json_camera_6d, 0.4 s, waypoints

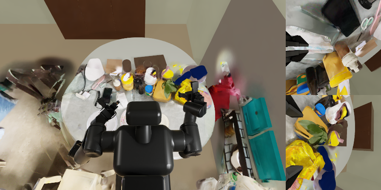R 329 -33 1245, -23 -39 89, 97 -20 16, 107. L -224 66 1407, 31 -40 86, 69 -53 -50, 9. Camera 1330, 0 -48 -87
{"right": {"position": [0.329, -0.033, 1.245], "rotation": [-0.120, -0.898, -0.423, 0.965, -0.205, 0.161], "gripper": 0.107}, "left": {"position": [-0.224, 0.066, 1.407], "rotation": [-0.660, -0.743, -0.112, 0.685, -0.534, -0.495], "gripper": 0.009}}

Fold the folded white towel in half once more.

{"right": {"position": [0.329, -0.033, 1.245], "rotation": [-0.120, -0.898, -0.423, 0.965, -0.205, 0.161], "gripper": 0.107}, "left": {"position": [-0.229, 0.071, 1.413], "rotation": [-0.676, -0.730, -0.101, 0.666, -0.546, -0.508], "gripper": 0.000}}
